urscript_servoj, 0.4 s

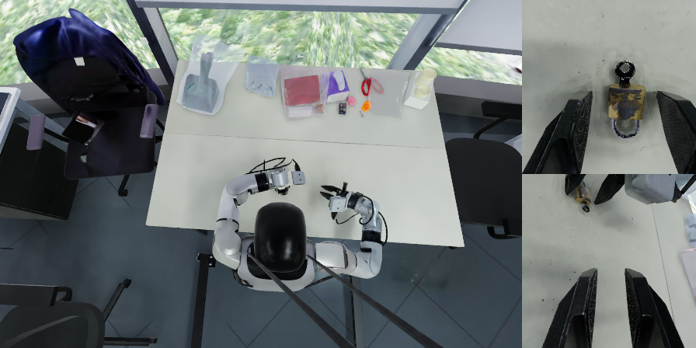R joints 0 -49 -10 6 6 -40 63, 246 -179 82, 46 76 -46, 76 -7 64, 20. L joints -84 14 -71 18 -44 78 -28, 269 -34 14, 3 -18 -98, -98 -19 1, 46. Camera -28 51 1042, 32 1 -95, 4 -100 1
servoj([-0.0068, -0.8544, -0.1730, 0.0988, 0.0986, -0.6907, 1.0942]) # right
rq_move(193) # right
servoj([-1.4595, 0.2404, -1.2422, 0.3120, -0.7693, 1.3618, -0.4854]) # left
rq_move(113) # left

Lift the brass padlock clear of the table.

rq_move(194) # right
servoj([-1.4582, 0.2391, -1.2440, 0.3086, -0.7693, 1.3618, -0.4855]) # left
rq_move(223) # left
